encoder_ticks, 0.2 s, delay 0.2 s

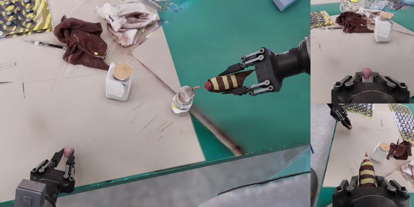R joints -118 -14 73 123 44 -10 -33, 379 -118 190, 22 65 -73, 96 0 29, 38. L joints 103 -75 -50 -127 -5 26 35, 342 238 37, 75 -34 -57, -42 -91 0, 21. Camera 38 199 852, 43 -21 -88, -23 -97 12
704,1887,2878,3451,2543,1931,1668,38,3215,1193,1476,607,1988,2348,2448,21

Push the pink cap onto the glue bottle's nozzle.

704,1886,2877,3451,2543,1931,1669,0,3179,1226,1518,603,2030,2307,2446,0
